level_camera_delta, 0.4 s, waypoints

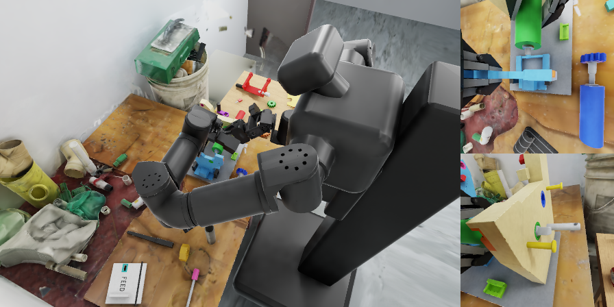R -36 911 707, -79 61 3, 59 77 -24, 44. L -125 884 629, -24 97 10, -37 0 -93, 12. Camera 1028, 0 82 58, 100 0 0

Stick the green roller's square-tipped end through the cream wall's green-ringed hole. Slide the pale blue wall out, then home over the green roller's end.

R500500500500500500456 L507499518500500500488
